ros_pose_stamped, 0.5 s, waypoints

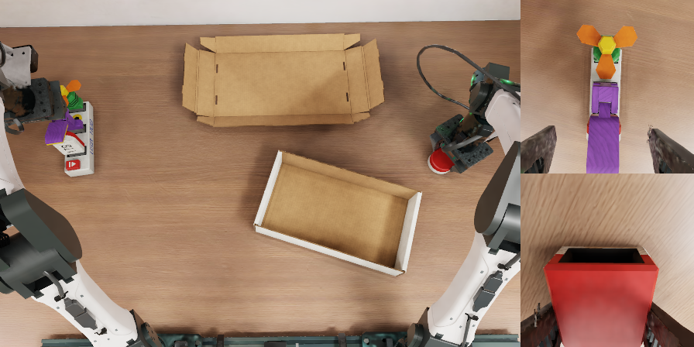R 393 -371 17, -2 0 -100, -86 -51 2, 52. L 436 448 179, 36 4 -93, 15 -99 1, 69. Camera 33 30 886, 35 1 -94, -1 -100 -1
right_pose: {position: {x: 0.3928, y: -0.3710, z: 0.0173}, orientation: {x: 0.868, y: -0.497, z: -0.011, w: 0.005}}
right_gripper: {position: 0.0522}
left_pose: {position: {x: 0.4357, y: 0.4482, z: 0.1794}, orientation: {x: -0.980, y: -0.074, z: -0.185, w: 0.009}}
left_gripper: {position: 0.0693}

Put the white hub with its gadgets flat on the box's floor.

right_pose: {position: {x: 0.3846, y: -0.3415, z: 0.0672}, orientation: {x: 0.870, y: -0.494, z: -0.009, w: 0.001}}
right_gripper: {position: 0.0108}
left_pose: {position: {x: 0.4357, y: 0.4482, z: 0.1794}, orientation: {x: -0.980, y: -0.072, z: -0.183, w: 0.009}}
left_gripper: {position: 0.0695}
